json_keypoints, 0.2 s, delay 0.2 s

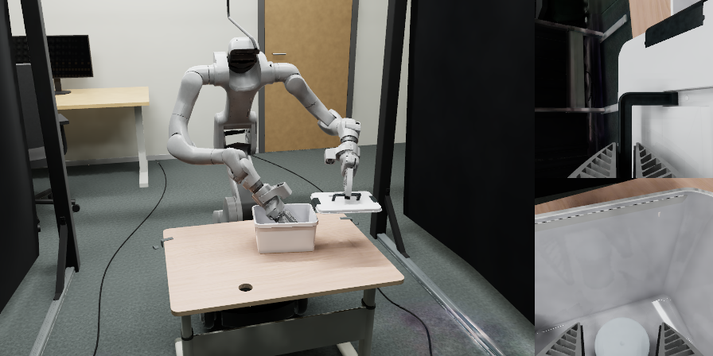R 504 116 44, 29 61 -74, 90 -44 0, 62. L 578 278 223, 78 -31 -54, -54 8 -84, 12. Camera 2142 -414 904, -91 22 -34, 24 97 0
{"right": {"points": [468.4, 43.0, 132.2, 466.6, 133.9, 43.7, 540.6, 97.7, 43.4]}, "left": {"points": [483.9, 315.5, 287.1, 569.3, 279.7, 209.1, 586.9, 277.2, 236.3]}}

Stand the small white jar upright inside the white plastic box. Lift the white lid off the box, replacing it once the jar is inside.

{"right": {"points": [450.6, 6.9, 175.6, 449.5, 97.1, 86.4, 523.6, 60.0, 86.4]}, "left": {"points": [483.7, 313.6, 289.0, 572.8, 278.0, 216.3, 583.6, 276.5, 233.0]}}
